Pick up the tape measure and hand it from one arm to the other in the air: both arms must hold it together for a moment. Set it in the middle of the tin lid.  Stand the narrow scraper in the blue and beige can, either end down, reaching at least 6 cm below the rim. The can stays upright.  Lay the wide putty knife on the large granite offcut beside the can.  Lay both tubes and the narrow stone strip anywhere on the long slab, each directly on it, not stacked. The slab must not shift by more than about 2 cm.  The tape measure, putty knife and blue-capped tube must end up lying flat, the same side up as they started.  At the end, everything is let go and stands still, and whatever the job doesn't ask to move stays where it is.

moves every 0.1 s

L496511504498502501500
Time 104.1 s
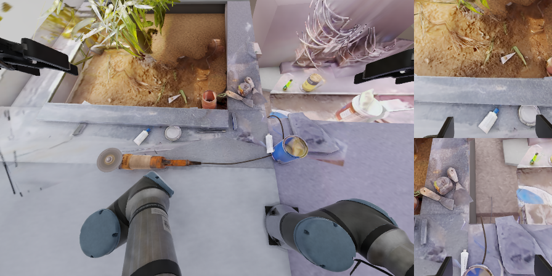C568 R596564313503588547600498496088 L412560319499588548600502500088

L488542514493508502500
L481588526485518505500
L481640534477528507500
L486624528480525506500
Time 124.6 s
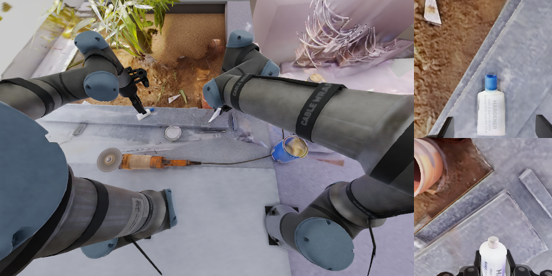C568 R510645345484597482576500435028 L417642350500600500551500414087

R441501512498514501490
R462501507498509500490
R478501504499505500490
R489501502
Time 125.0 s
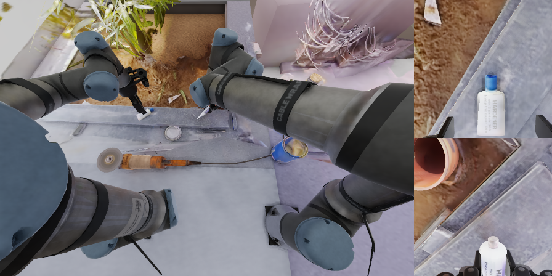C568 R498645347482597482570500428028 L417642350500600500551500414087

R495502501
R498502500
R499502500
hold
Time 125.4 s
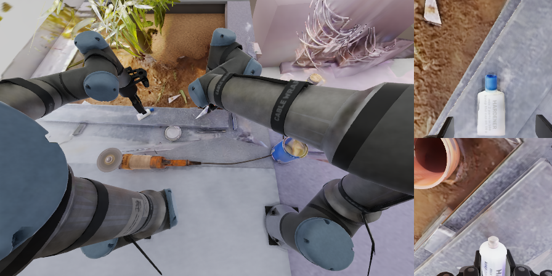C568 R497645347482597482569500428028 L417642350500600500551500414087

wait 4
R500504500
R500509500
R500513500
R501516499
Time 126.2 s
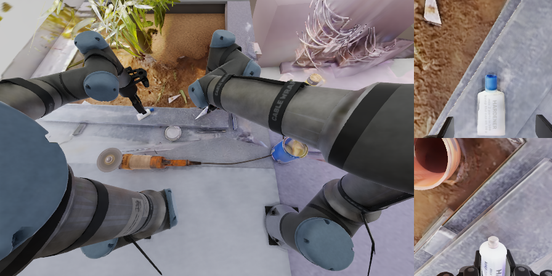C568 R497647347482597482569500428028 L417642350500600500551500414087

R501515499
R501513499
R501510499
R501507499
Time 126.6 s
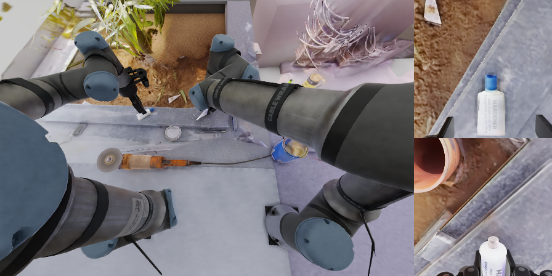C568 R497650347482597482569500428028 L417642350500600500551500414087

R501505499500500500524
R501503499500500500524
R501502499500500500524
R501501499500500500524
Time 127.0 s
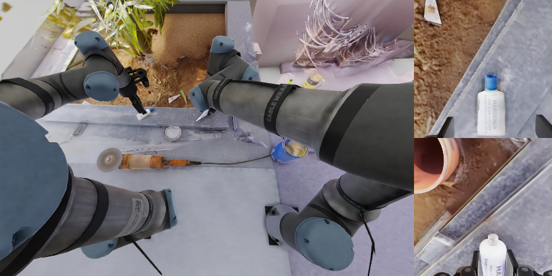C568 R497651347481597482569500428041 L417642350500600500551500414087

R501495499500500500519
R501489499
R500483500
R500478500
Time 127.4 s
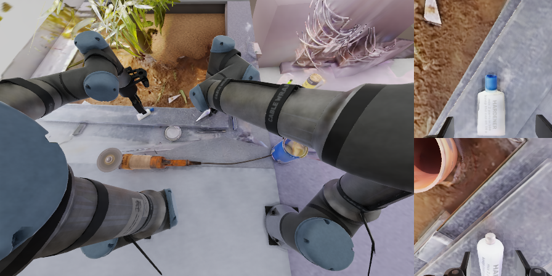C568 R498650347482597482569499428051 L417642350500600500551500414087

R499475501
R499474501
R499473501500500500488
R499473501500500500488
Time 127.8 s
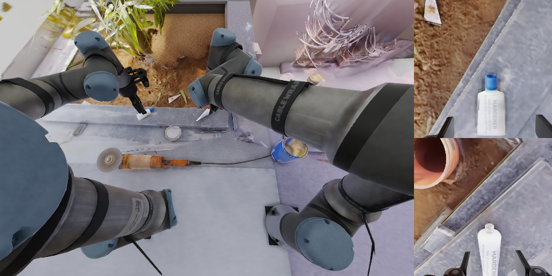C568 R498645347482597482569499428051 L417642350500600500551500414087

R499478501500500500488
R499484501
R499489501
R499493501
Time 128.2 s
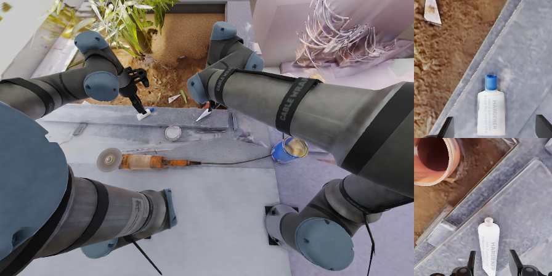C568 R498641347482597481569499428039 L417642350500600500551500414087

R499495501
R499496501
R500497501
hold
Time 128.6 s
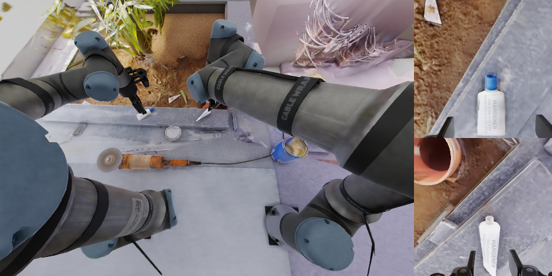C568 R497640347482597482569499428039 L417642350500600500551500414087

hold
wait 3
R503502498501498500500
R510504494505493500500
R521507488510485499500
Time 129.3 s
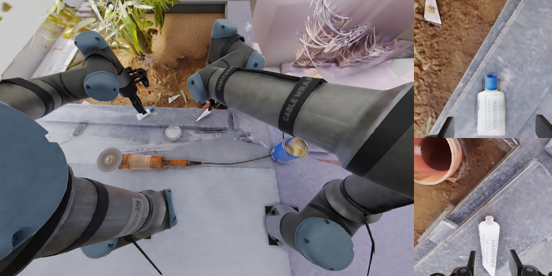C568 R498640347482597483571501429039 L417642350500600500551500414087

R534510480516476497500
R546513474522468495500
R558515468526461493500
R567516465528457491500
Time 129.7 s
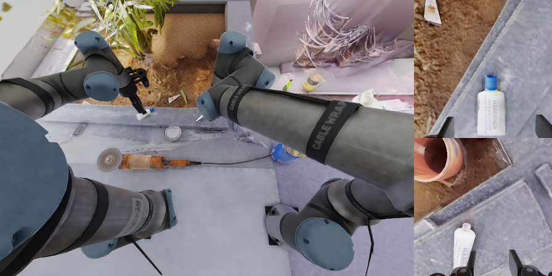C568 R508642341488599495586508449039 L417642350500600500551500414087

R573515464528455489500
R574514465527456487500
R570513467525460486500
R562511472521466487500
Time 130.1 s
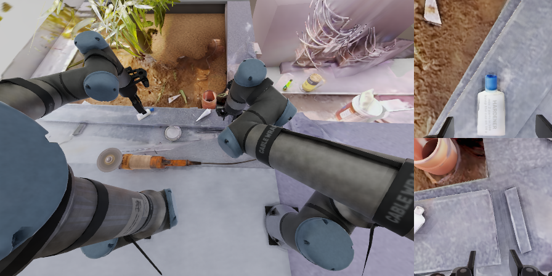C568 R525646333495599515599507485039 L417642350500600500551500414087

R547508479516475490500
R532505486510483493500
R519503491506490496500
R510502495503495498500
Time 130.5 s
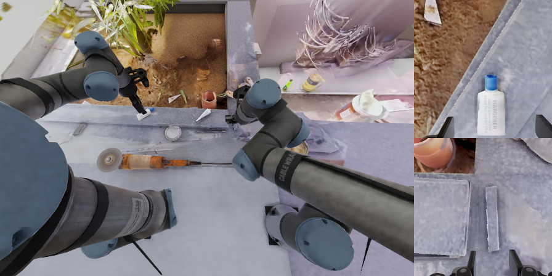C568 R534647329499597525600501502039 L417642350500600500551500414087

R505502497
R502501498
hold
hold
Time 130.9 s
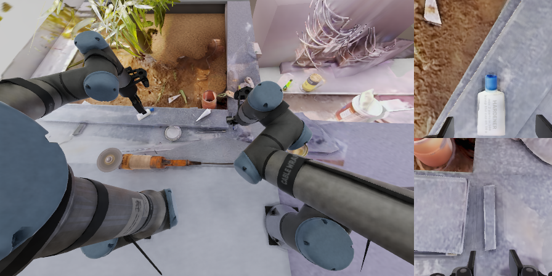C568 R535647329499597526600500504039 L417642350500600500551500414087

hold
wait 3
R500506502500500500494
R500511503500500500494
R500516504500500500494
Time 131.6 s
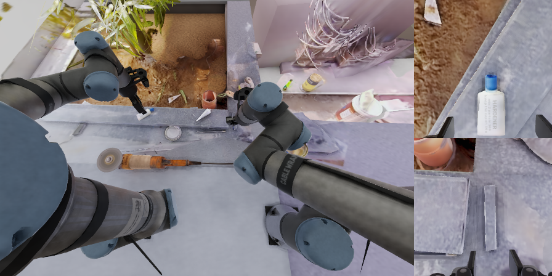C568 R535648329499597526600500504037 L417642350500600500551500414087

R501520504
R501521505
R501522505
R501522505
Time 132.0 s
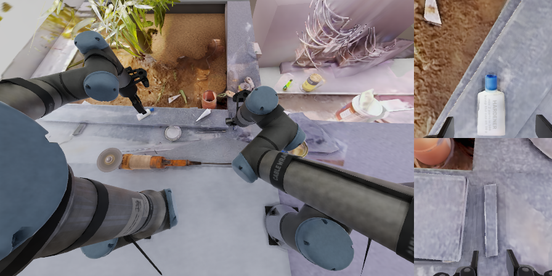C568 R535653330499596526600500504034 L417642350500600500551500414087

R501522505
R501522505
R501522505
R500520505
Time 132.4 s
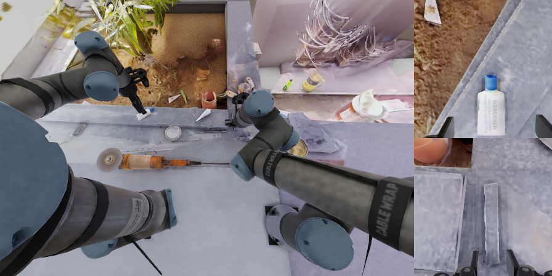C568 R535658331499596526600500504034 L417642350500600500551500414087

R500518505
R501513503499500500466
R501509502499500500466
R501506501499500500466
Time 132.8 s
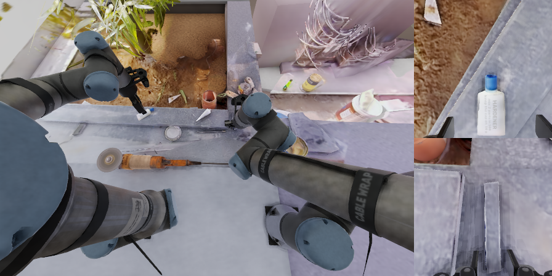C568 R535661332499597526600500504026 L417642350500600500551500414087

R501503501
R500502501500500500481
R501498499500500499484
R501498499500500499484
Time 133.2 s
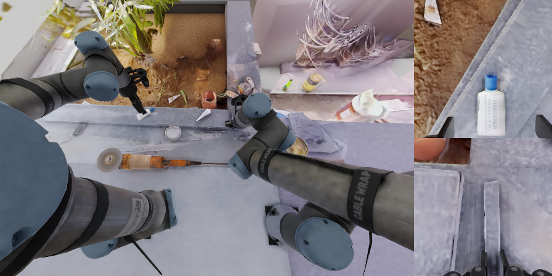C568 R535662332499597526600500504016 L417642350500600500551500414087

R501498499500500499484
hold
hold
hold
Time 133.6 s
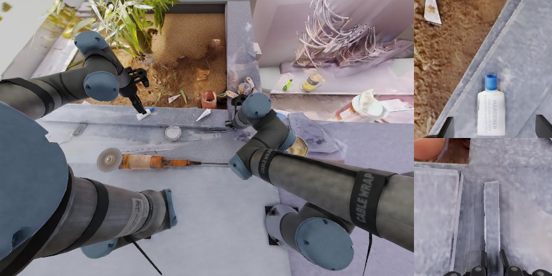C568 R535661331499597526600499504016 L417642350500600500551500414087

hold
R500495500
R500490500
R500485501
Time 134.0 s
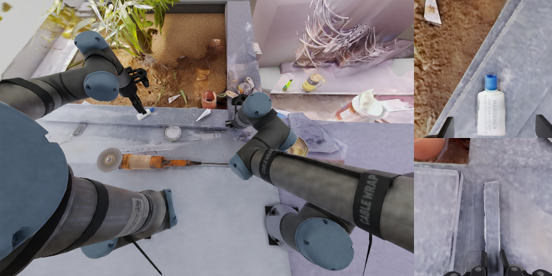C568 R536660331500597525600499504016 L417642350500600500551500414087

R499481501
R499480501
R500479501
R500478500
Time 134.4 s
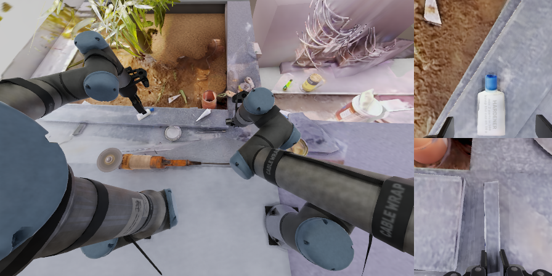C568 R536655331500597526600499504016 L417642350500600500551500414087

R500478500
R500478500
R500478500
R500483501
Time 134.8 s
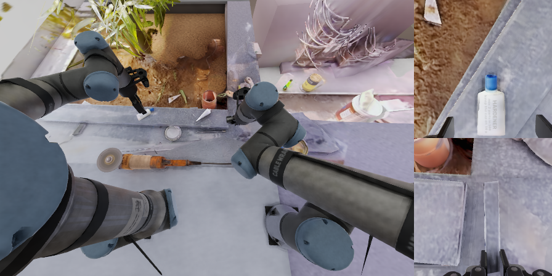C568 R536650331500597526600499504016 L417642350500600500551500414087

R499489501
R499494501
R499497501
hold
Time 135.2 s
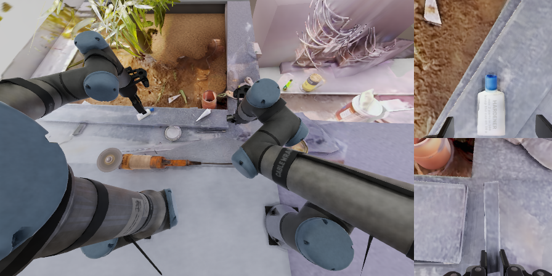C568 R536648331500597526600499504016 L417642350500600500551500414087

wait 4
R495500500
R490499500
R485499501
R481499501
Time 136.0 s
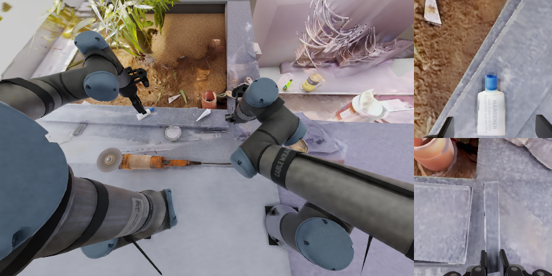C568 R533648332499597526600500504016 L417642350500600500551500414087

R480499501
R479500501
R478500501
R478500501
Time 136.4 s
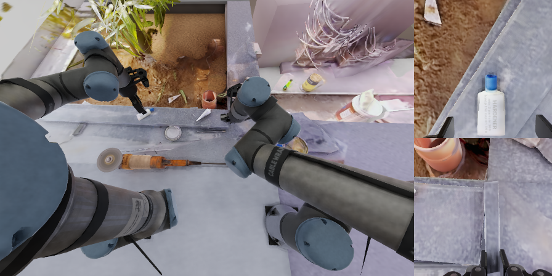C568 R528647332499597526600500504016 L417642350500600500551500414087

R478499501
R478499501
R478500501
R478500501
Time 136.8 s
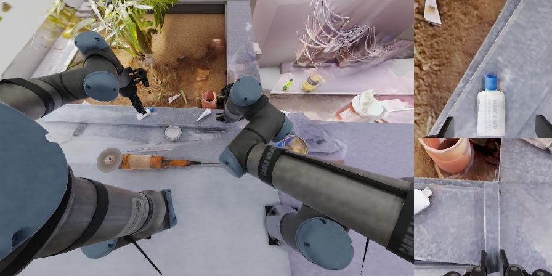C568 R523647332499597526600500504016 L417642350500600500551500414087

R479503501
R480506501
R484511501
R488515500
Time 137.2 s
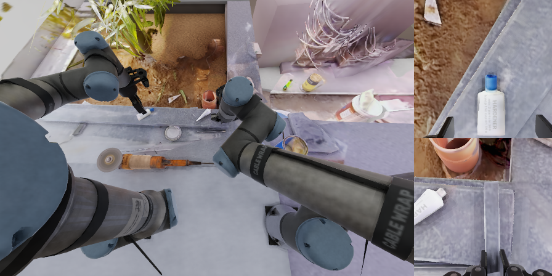C568 R518648333499597526600500504016 L417642350500600500551500414087

R492515500
R496514500
R498511500
R500508499
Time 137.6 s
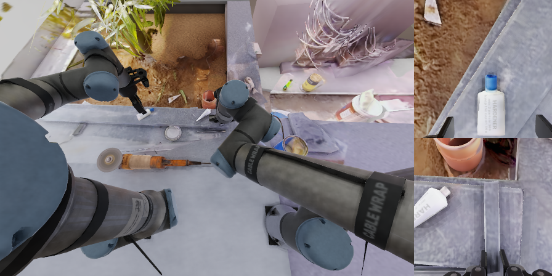C568 R516651333499597526600500504016 L417642350500600500551500414087

R501506499500500500524
R501504499500500500524
R501503499500500500524
R501503499500500500524
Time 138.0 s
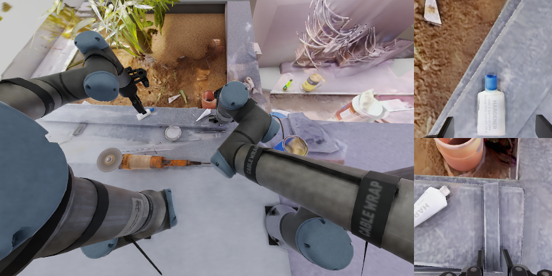C568 R516651333499597526600500504031 L417642350500600500551500414087

R501497499500500500517
R501490499
R501484500
R500479500
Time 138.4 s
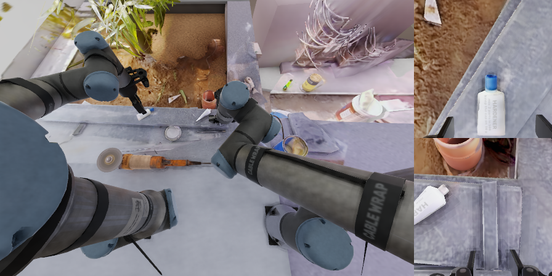C568 R517650332499597526600500504040 L417642350500600500551500414087

R499476501
R499475501
R499475501500500500516
R500474501500500500516
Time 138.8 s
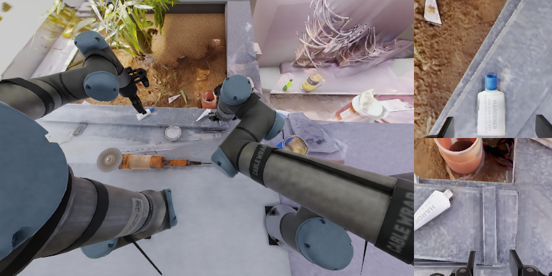C568 R517645333499597526600500504040 L417642350500600500551500414087

R500480500500500500516
R500485500500500500516
R500491500
R499494501
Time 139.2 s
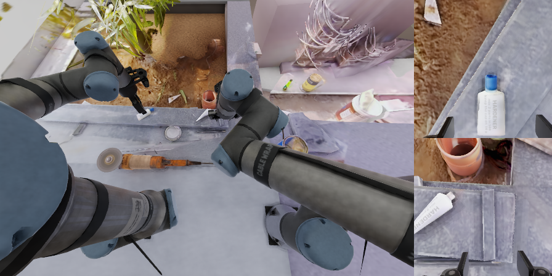C568 R517642332499597525600500504056 L417642350500600500551500414087

R499496501
R499497501
R499497501
R500498501
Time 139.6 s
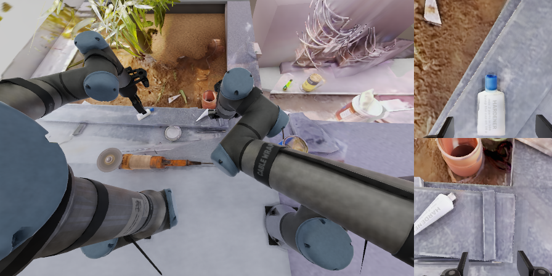C568 R517641333499597526600500504056 L417642350500600500551500414087

hold
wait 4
R500501501
R499500506499497498500
R497500513498494496500
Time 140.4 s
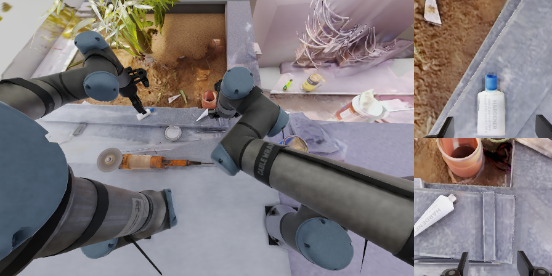C568 R517640333499597526600499505056 L417642350500600500551500414087

R496499522496490493500
R495499531495486491500
R495500540493482489500
R496501548491479487500
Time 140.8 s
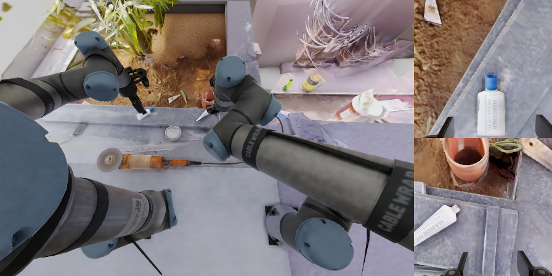C568 R516640340503597522599493516056 L417642350500600500551500414087

R498502555489476486500
R501504560487473485500
R505505564485471485500
R509508566483470486500
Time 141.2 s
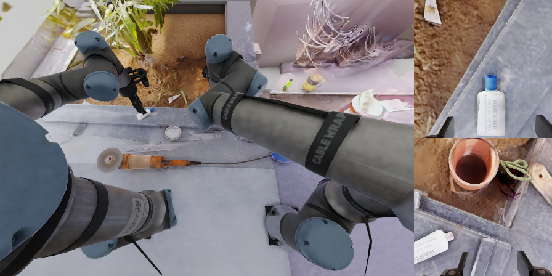C568 R515641354512598514591484537056 L417642350500600500551500414087

R513510567481469487500
R518512566480469489500
R522514563479469490500
R525515559479470492500
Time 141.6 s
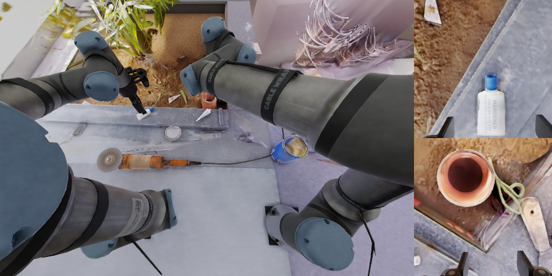C568 R519643370519598502577484562056 L417642350500600500551500414087

R527516554479472494500
R527517548480474495500
R527516541482477497500
R525515534484481498500
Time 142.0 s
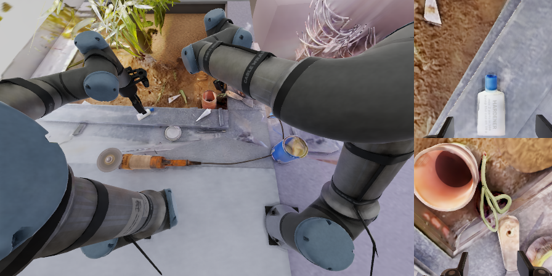C568 R525646382525596491560492580056 L417642350500600500551500414087

R521513527487485499500
R516510519491489499500
R510507512494493500500
R506504506497496500500
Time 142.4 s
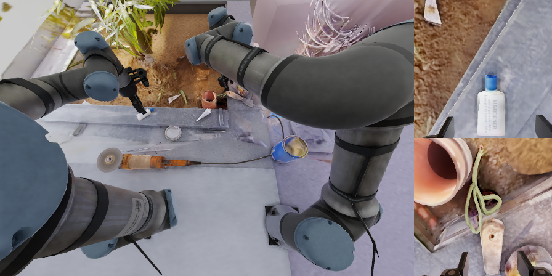C568 R530649388526595485552499586056 L417642350500600500551500414087

R503503503
R501502501
hold
hold
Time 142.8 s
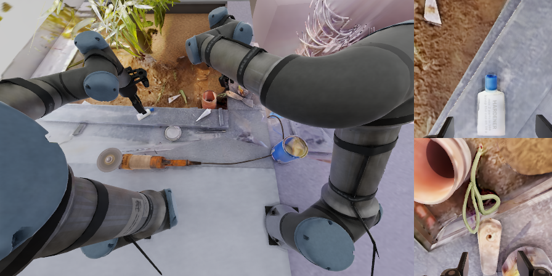C568 R530649388527595485550500586056 L417642350500600500551500414087

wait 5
R502504498
R503509497
R505513496
R506516496
R507518496
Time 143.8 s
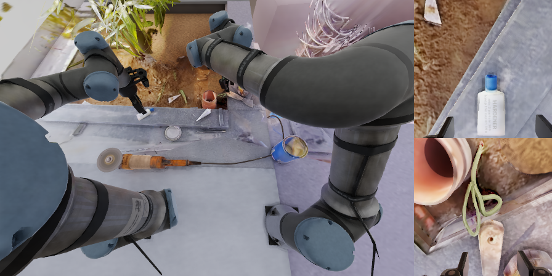C568 R531652387527595485551500586056 L417642350500600500551500414087

R507519497
R507519497
R507520497
R507520497
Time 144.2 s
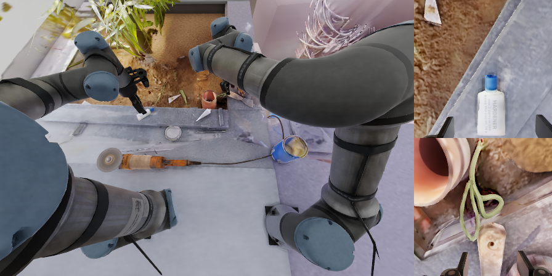C568 R532656387527595485551500586056 L417642350500600500551500414087

R507520496
R506518497
R505517497
R504512498499500500460
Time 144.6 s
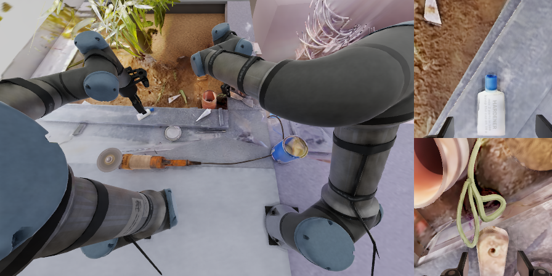C568 R533661386527595485551500586056 L417642350500600500551500414087

R503508499499500500460
R502505499499500500460
R501503499
R501501500500500500460
